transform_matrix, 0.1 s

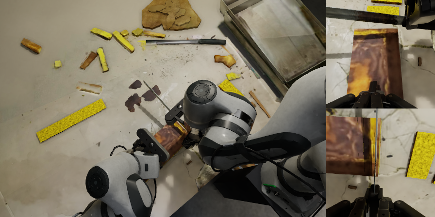R 283 -135 78, -17 1 -99, 13 -99 -3, 17. L 346 3 60, 4 -49 -87, -100 -8 0, 1. Camera 233 58 943, 24 -19 -95, -61 -79 0
right matrix: 0.978 0.128 -0.166 0.283 0.132 -0.991 0.013 -0.135 -0.163 -0.035 -0.986 0.078; gripper: 0.017
left matrix: 0.070 -0.997 0.037 0.346 -0.870 -0.079 -0.487 0.003 0.488 0.001 -0.873 0.060; gripper: 0.001

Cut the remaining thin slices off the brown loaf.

right matrix: 0.977 0.127 -0.172 0.284 0.128 -0.992 -0.006 -0.131 -0.172 -0.016 -0.985 0.071; gripper: 0.000
left matrix: 0.053 -0.998 0.034 0.346 -0.870 -0.063 -0.490 0.003 0.491 -0.003 -0.871 0.059; gripper: 0.000
